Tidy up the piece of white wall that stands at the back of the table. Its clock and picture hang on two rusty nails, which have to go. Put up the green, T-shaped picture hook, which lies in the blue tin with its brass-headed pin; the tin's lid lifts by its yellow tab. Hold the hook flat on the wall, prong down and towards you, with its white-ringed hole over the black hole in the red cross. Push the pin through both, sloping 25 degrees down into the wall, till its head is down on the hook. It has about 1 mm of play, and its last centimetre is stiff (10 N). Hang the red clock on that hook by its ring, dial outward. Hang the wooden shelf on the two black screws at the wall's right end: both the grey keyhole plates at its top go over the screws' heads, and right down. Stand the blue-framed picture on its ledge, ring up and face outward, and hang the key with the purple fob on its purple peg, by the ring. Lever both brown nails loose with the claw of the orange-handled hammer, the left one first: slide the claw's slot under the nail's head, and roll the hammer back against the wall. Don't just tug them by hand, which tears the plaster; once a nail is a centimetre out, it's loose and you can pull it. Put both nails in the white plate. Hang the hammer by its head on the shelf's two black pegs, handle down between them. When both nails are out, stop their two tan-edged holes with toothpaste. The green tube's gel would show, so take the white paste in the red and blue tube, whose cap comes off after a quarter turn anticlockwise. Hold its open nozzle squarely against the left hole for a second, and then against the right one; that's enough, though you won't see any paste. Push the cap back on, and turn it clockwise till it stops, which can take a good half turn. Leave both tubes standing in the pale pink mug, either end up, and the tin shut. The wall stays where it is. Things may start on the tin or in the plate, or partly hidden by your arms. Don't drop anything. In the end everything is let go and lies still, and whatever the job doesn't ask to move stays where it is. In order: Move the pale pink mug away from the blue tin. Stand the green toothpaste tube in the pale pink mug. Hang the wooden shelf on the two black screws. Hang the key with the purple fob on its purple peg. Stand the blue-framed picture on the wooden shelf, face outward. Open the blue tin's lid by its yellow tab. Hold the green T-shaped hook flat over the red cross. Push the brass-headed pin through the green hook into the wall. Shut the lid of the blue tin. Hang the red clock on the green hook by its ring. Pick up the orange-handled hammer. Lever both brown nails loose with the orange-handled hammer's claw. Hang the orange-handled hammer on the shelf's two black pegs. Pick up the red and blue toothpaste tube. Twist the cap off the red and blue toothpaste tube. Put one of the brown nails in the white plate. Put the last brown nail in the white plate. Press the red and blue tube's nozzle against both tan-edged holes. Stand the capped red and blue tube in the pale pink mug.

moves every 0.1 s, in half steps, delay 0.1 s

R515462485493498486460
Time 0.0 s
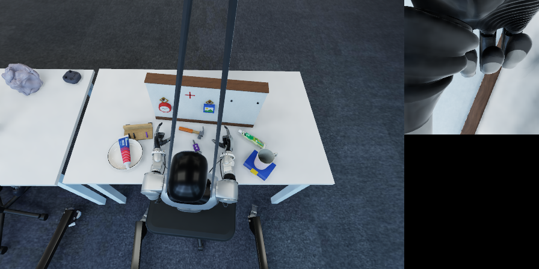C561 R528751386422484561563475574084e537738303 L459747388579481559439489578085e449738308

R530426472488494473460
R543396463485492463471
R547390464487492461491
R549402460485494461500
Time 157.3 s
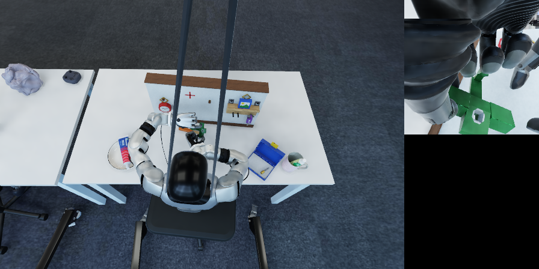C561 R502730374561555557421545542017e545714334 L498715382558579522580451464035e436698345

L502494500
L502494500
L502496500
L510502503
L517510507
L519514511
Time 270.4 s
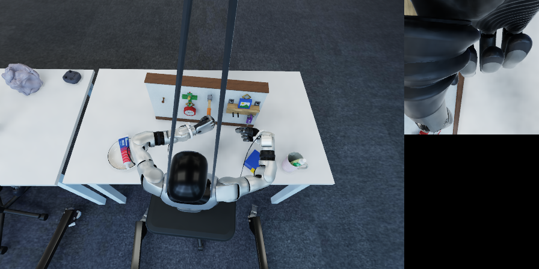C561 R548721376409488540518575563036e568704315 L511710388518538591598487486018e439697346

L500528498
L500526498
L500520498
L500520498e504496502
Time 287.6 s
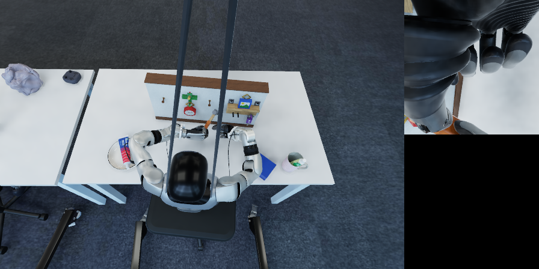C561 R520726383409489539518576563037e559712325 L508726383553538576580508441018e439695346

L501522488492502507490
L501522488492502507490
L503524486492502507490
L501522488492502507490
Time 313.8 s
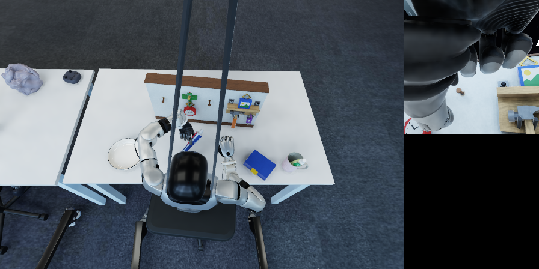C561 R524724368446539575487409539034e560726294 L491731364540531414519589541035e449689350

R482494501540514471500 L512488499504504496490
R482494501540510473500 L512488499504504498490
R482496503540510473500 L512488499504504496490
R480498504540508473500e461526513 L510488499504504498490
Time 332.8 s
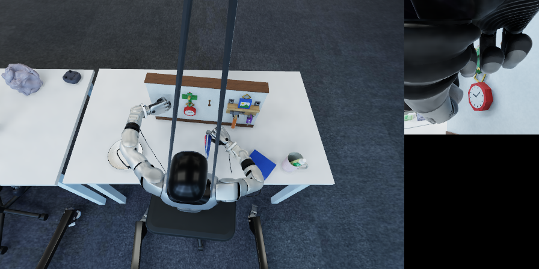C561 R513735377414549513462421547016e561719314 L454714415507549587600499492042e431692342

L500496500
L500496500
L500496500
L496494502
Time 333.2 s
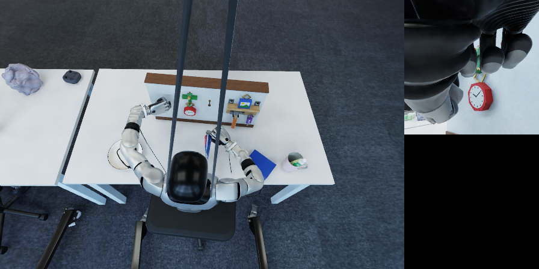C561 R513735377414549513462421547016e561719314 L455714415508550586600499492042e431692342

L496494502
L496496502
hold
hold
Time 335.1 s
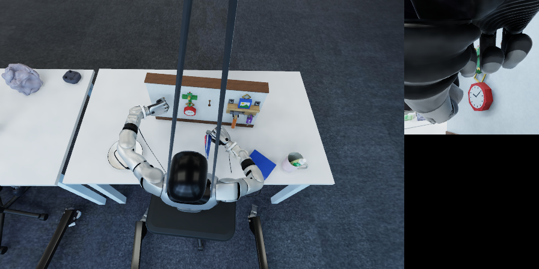C561 R513735377414549513462421547016e561719314 L454714411507550586600500491012e427690339

L499498466
L499500464
L487506461500498494491
L475512460495496490491
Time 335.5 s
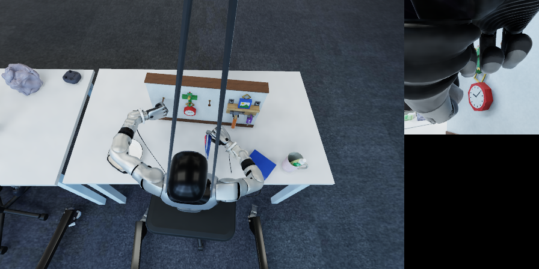C561 R513735377414549513462421547016e561719314 L452714405506550586600501492012e422689333

L459522461491494485491
L449528464487490483491
L450526470489490483491
L448528470489486483491
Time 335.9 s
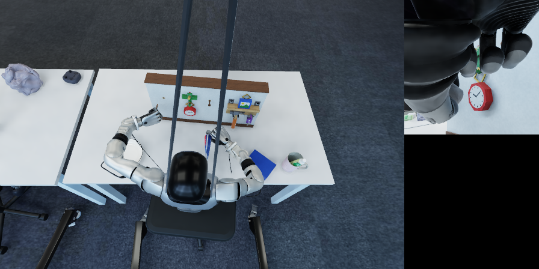C561 R513735377414549513462421547016e561719314 L444718398506556583600493498012e418689327

L443532468487484483491
L439532465487482483491
L439532463487480485491
L437534459487478487491
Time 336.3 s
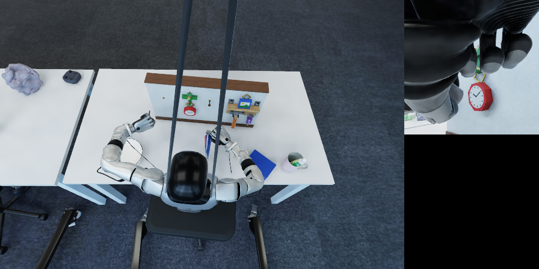C561 R513735377414549513462421547016e561719314 L434724392503562578598485509012e416689322

L441534458489478489491
L444536454489476491491
L444538452490476495491
L444536450488476495491
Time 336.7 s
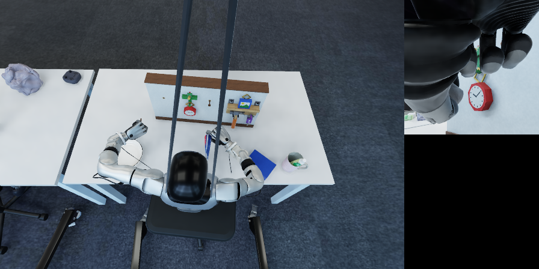C561 R513735377414549513462421547016e561719314 L424730384495568573596481523012e414688317

L446536448490474499491
L446538444488472501491
L447538442488474503491
L451540440488474505491
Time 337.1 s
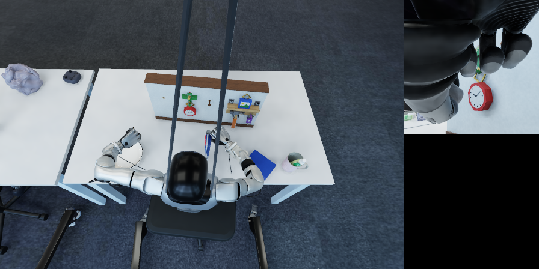C561 R513735377414549513462421547016e561719314 L416736377487572568592483536012e413687313

L451540436489474509491
L455538437489476511491
L466526454493484509491
L471522460493486509491
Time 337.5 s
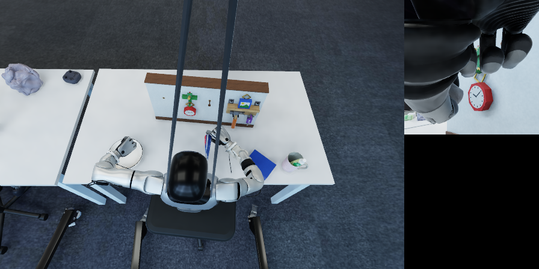C561 R513735377414549513462421547016e561719314 L409742367475575561587489549012e413686310

L473522460493488509491
L473522458491486509491
L477520464490488507491
L479516467492490507491
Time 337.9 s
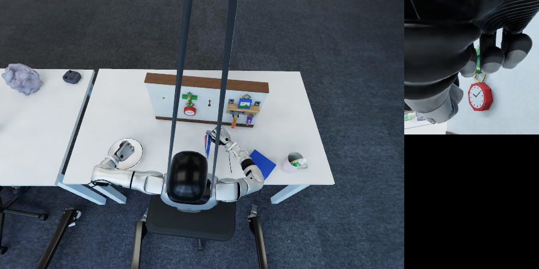C561 R513735377414549513462421547016e561719314 L407744362469575558584493553012e413686309

L482516469492492507491
L482514471492492507491
L482514471492492505491
L482516471492492505491
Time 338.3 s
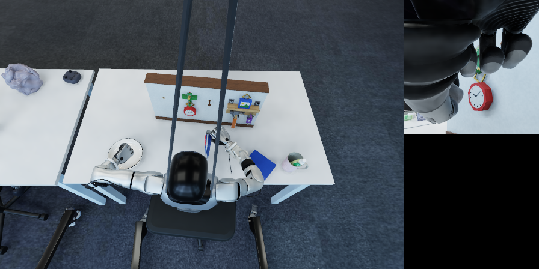C561 R513735377414549513462421547016e561719314 L405745360466576556583496556012e412686309

L482514471494492504491
L486512477494494504491
L491510483494496502491
L491510485494498502491
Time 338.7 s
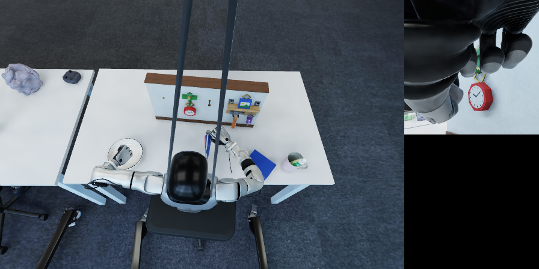C561 R513735377414549513462421547016e561719314 L404746358464575555582497558012e412686308

L491510485494498502491
L491510485494498502491
L493510485494498502491
L493510485494498502491
L493510485494498502491
L493510485494498502491
L493510485
L495506488
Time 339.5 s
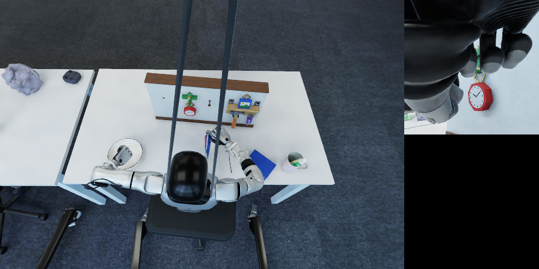C561 R513735377414549513462421547016e561719314 L404747357463576554581499558012e412686308

L495504492
L498502496
L498500496
L498500496
hold
L498500496
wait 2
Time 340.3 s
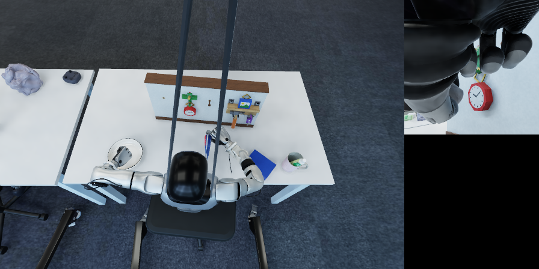C561 R513735377414549513462421547016e561719314 L403747356462576553581499559012e412686308

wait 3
L500518500
L500532500
L498536502
L494526502
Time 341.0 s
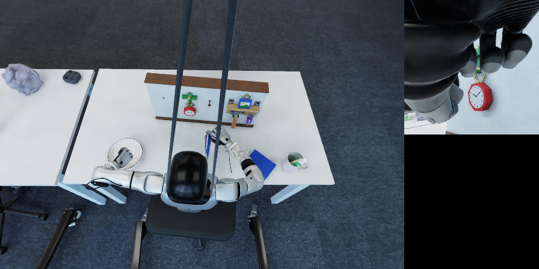C561 R513735377414549513462421547016e561719314 L404751356463577553582500558012e412689309

L494522502
L494520500
L496516502
L496516502
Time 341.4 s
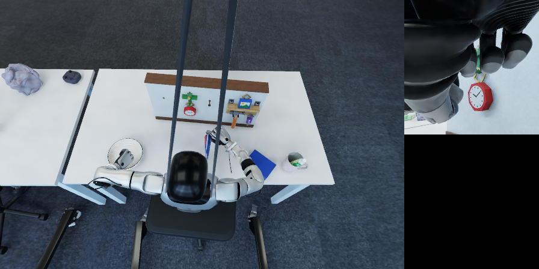C561 R513735377414549513462421547016e561719314 L404755356463576553582500558012e412693310

L496516502
L496518500
L496512500
L498506500
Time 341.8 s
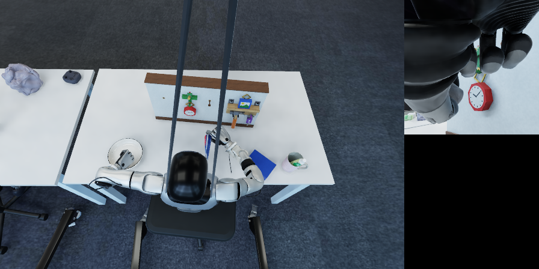C561 R513735377414549513462421547016e561719314 L403757356463576553582500558012e412695311

hold
hold
hold
hold
L498502500500498498531
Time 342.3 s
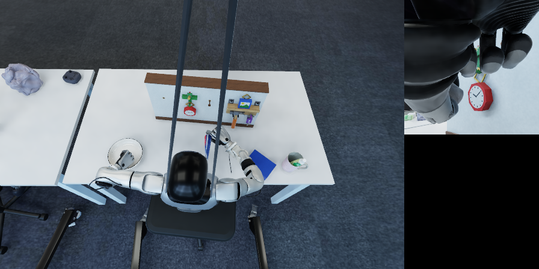C561 R513735377414549513462421547016e561719314 L403758356462576553581500558012e412696311

L498502502500498498531
L498502500500500500522
L500500500500500500505
hold
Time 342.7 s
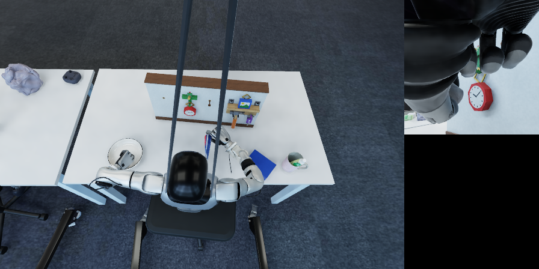C561 R513735377414549513462421547016e561719314 L403758356462576553581500559037e412695311

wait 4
L506472504500502498500
L511444507500502496500
L538434519501508488500
L568446529500514480500
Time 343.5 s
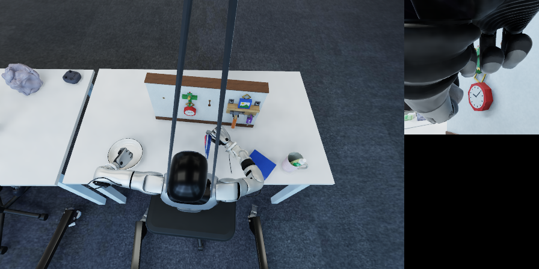C561 R513735377414549513462421547016e561719314 L403750358463576553581498559037e412690310

L583460538500518478500
L583468538500520480500
L581476538501520482500
L556482526501514488500
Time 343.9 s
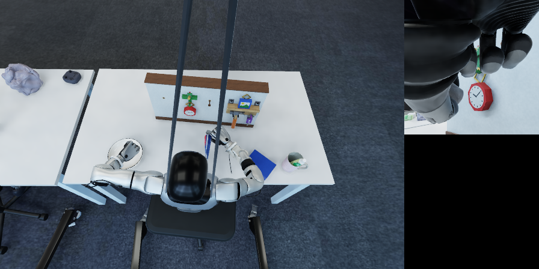C561 R513735377414549513462421547016e561719314 L416743364477579557585487551037e413684309

L556480528501514490500
L563476531501516492500
L579470538503520490500
L558480526502514494500
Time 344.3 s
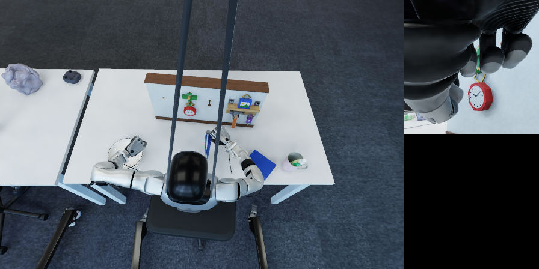C561 R513735377414549513462421547016e561719314 L425740369486580559588483545037e413684310

L560480526502516494500
L569478531502518494500
L583470538504520494500
L560478526504516496500
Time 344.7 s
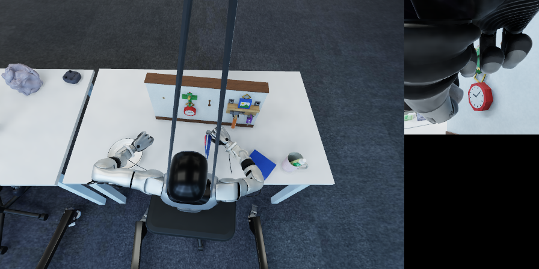C561 R513735378414549513462421547016e561719314 L435737374493580559590480538037e413684312

L560478526504516498500
L568476529504516500500
L585468536506520500500
L562474523504516500500
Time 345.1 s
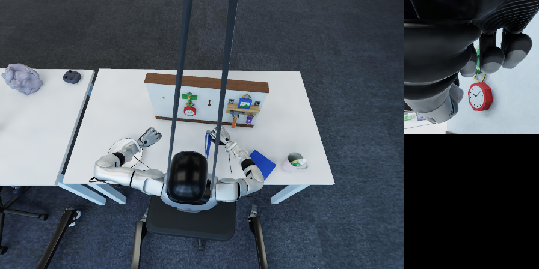C561 R513735378414549513462421547016e561719314 L445734378498580560592479532037e414686315

L562474525504516500500
L568472529506516502500
L585466536508518501500
L558474524506512504500
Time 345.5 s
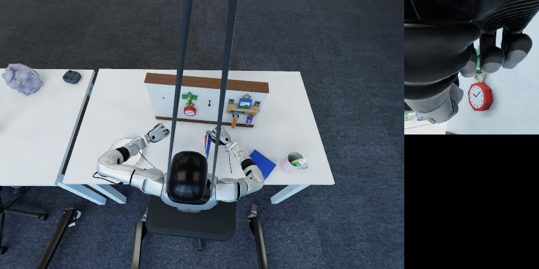C561 R513735378414549513462421547016e561719314 L456731382503579561595479524037e415688320

L558472524506512504500
L566468527508514505500e515520533
L585462534510518503500e522524546
L558466528510512503500
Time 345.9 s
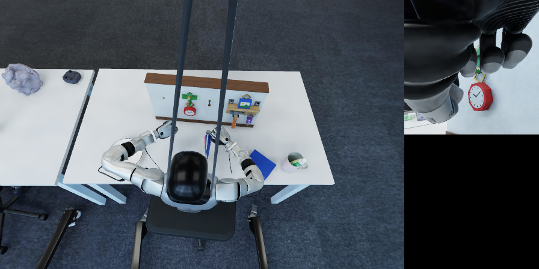C561 R513735378414549513462421547016e561719314 L467729386505579561597481517037e418690326

L556464528510512505500
L564462529511512507500
L583458534511516507500
L558468524510510505500
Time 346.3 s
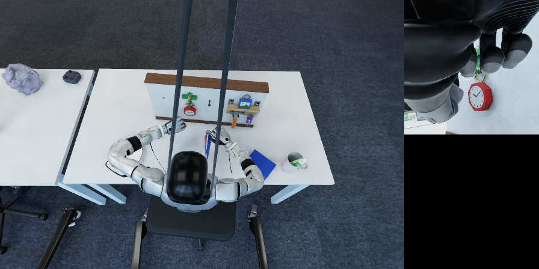C561 R513735378414549513462421547016e561719314 L477725390506578562598484510037e422692333

L556470524510510505500
L564464527510510505500
L585458532513514507500
L556468524510508505500
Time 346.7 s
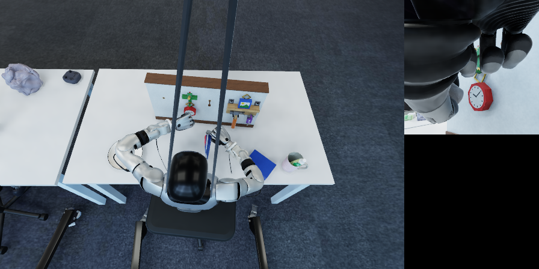C561 R513735378414549513462421547016e561719314 L488722394507576564599488503037e428692340

L556470524511508507500
L564464525511510507500
L580460528513512509500
L556468522511508507500
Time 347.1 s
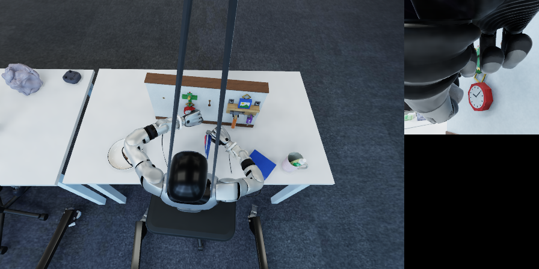C561 R513735378414549513462421547016e561719314 L498720397507574566600493498037e437691345

L546470519508506505500
L543468517508504505500
L549468514508506503500
L541470513508506503500
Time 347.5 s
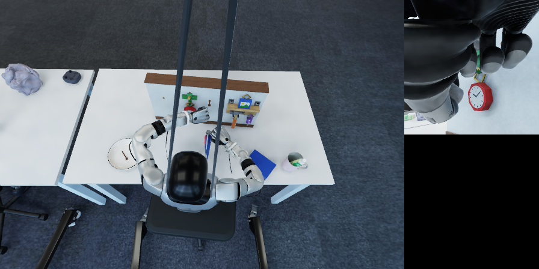C561 R513735378414549513462421547016e561719314 L505718400505573568600497496037e444690349

L533472510508506501500
L531472508508506501500
L529474506508504501500
L530472504508506501500
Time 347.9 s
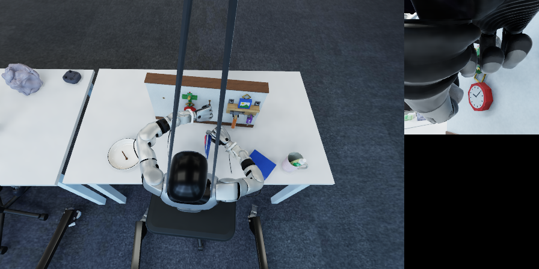C561 R513735378414549513462421547016e561719314 L508717402504573569600499495037e448689350

L528474504508506499500
L528474504508506499500
L524474502506504500500
L520474500506504500500
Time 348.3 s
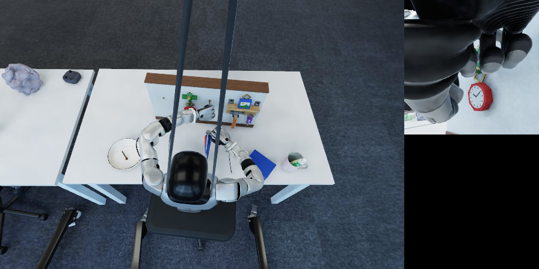C561 R513735378414549513462421547016e561719314 L511717403504572569600501494037e451689350

L516476499506504498500
L516476497506504498500
L516476497506504498500
L516476497506504498500
L516476499506504498500
L516476497506504498500
L516476497506504498500
L516476497506504498500
L514476499506504498500
L516476497506504498500
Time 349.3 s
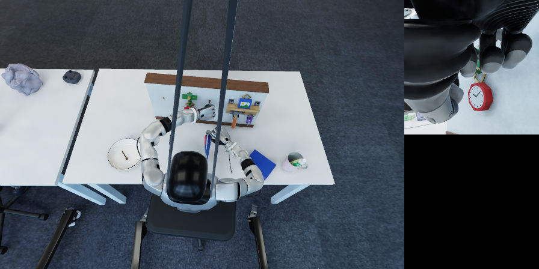C561 R513735378414549513462421547016e561719314 L511717403503572569600501494037e451689351

L516476497506506498500
L516476497506506498500
L516476497506504498500
L516476497506504498500
L516476497506504498500
L516476499506504498500
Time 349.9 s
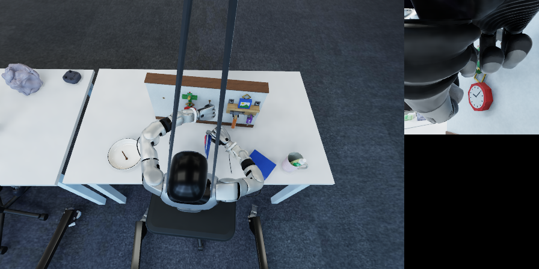C561 R513735378414549513462421547016e561719314 L511717403503572569600501494037e451689351

L516476499506504498500
L516476497506504498500
L516476497506504498500
L516476497506506498500
L514476497506504498500
L516476497506506498500
L516476497506504498500
L516476499506504498500
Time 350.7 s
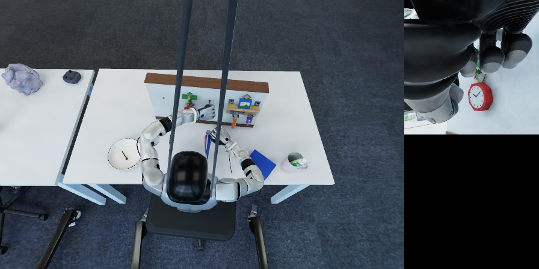C561 R513735378414549513462421547016e561719314 L511717403503572569600501494037e451689351

L516476497506504498500
L516476497506504498500
L516476497506504498500
L516476497506504498500
L516476497506504498500
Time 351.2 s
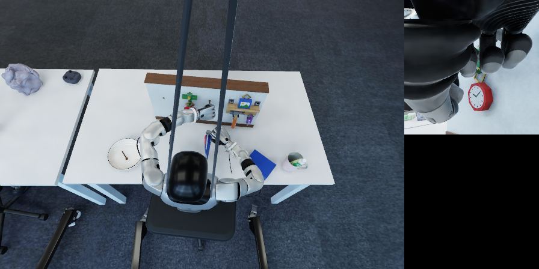C561 R513735378414549513462421547016e561719314 L511716403503572570600501494037e452688351

L512480499504504498500
L510482499
L512482497504504498500
L510482497
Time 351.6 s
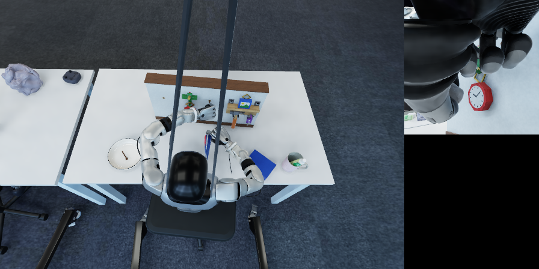C561 R513735378414549513462421547016e561719314 L511716403504571570600501493037e452688351

L512482497
L510482499
L510482499
L510482499
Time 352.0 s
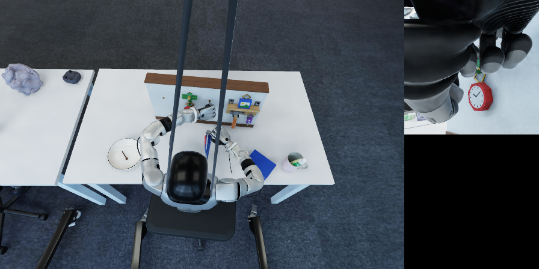C561 R513735378414549513462421547016e561719314 L511716403504571570600501493037e452688351

L512484497
L512484497
L512482497
L513476507
